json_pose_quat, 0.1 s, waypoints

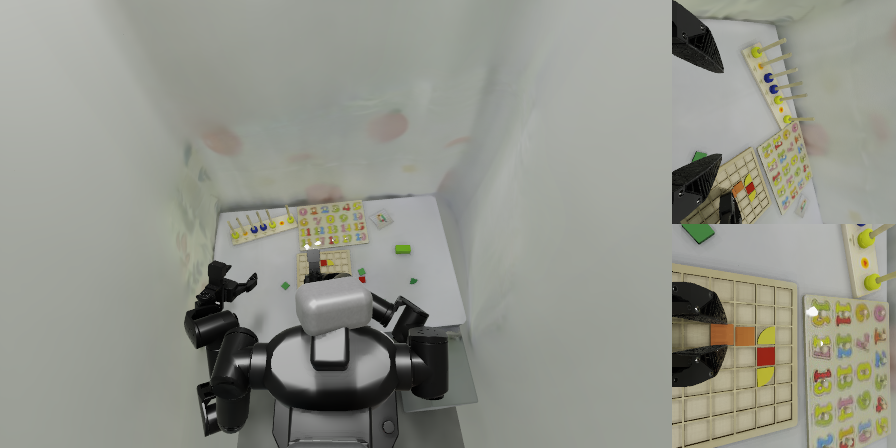R 419 77 27, 49 4 -87, 8 -100 0, 24. L 375 328 217, 76 -24 -60, -30 -95 1, 92. Camera -120 -21 1444, 49 1 -87, 0 -100 -1
{"right": {"position": [0.419, 0.077, 0.027], "rotation": [0.011, -0.966, -0.039, -0.255], "gripper": 0.024}, "left": {"position": [0.375, 0.328, 0.217], "rotation": [0.070, 0.883, -0.134, 0.444], "gripper": 0.092}}

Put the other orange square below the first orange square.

{"right": {"position": [0.420, 0.075, 0.027], "rotation": [0.013, -0.965, -0.043, -0.259], "gripper": 0.009}}
